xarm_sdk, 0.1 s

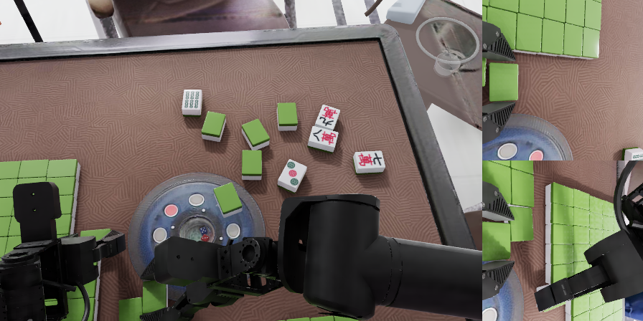R 334 157 28, 0 71 -71, 100 1 1, 55. L 432 252 26, 50 1 -86, 2 -100 0, 55. Camera 161 28 752, 49 -3 -87, -7 -100 0
right.set_servo_cartesian([333.7, 156.6, 27.9, 179.3, -45.0, 91.3])
right.set_gripper_position(433)
left.set_servo_cartesian([431.5, 251.6, 26.1, 179.8, -30.3, 1.4])
left.set_gripper_position(433)

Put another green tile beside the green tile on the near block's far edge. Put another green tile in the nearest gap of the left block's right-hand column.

right.set_servo_cartesian([335.7, 156.5, 31.2, 191.3, -44.4, 82.8])
right.set_gripper_position(505)
left.set_servo_cartesian([430.7, 249.0, 30.8, 189.6, -30.0, -3.4])
left.set_gripper_position(505)
